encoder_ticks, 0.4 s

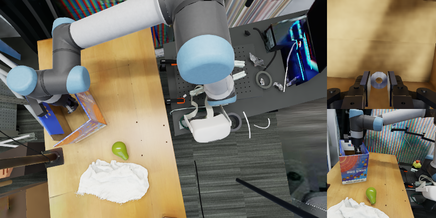R joints -179 -69 89 -111 -90 -28, 620 149 134, 0 0 -100, 50 -87 0, 19. Camera 254 340 899, -1 -17 -98, -100 8 0
16,1268,3065,783,1024,1726,19

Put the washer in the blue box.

17,1333,3141,643,1024,1727,0
